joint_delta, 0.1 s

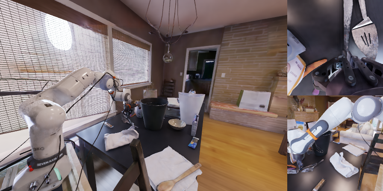R joints 16 54 11 -79 -13 133 -44, 668 304 24, 2 0 -100, -97 24 -1, 11. Camera 25 -601 544, 69 69 -23, 71 -71 1

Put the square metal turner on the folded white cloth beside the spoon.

R519517501565508442519489
